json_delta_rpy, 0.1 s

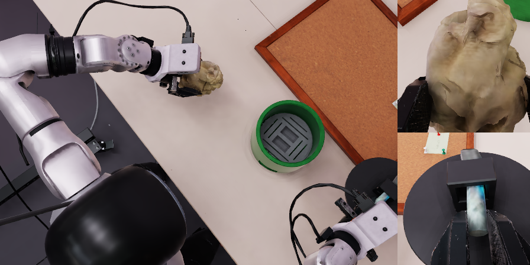R 364 -203 164, 88 4 -47, 5 -100 0, 13. L 274 183 114, 58 -45 -68, -66 -75 -5, 56. Camera 97 -49 931, 13 17 -98, 79 -61 0

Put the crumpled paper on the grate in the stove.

{"right": {"grip": 0.00}, "left": {"position": {"x": 10.3, "y": -17.5, "z": 6.3}, "rotation": {"roll": 1.1, "pitch": 1.0, "yaw": -4.1}, "grip": 0.18}}
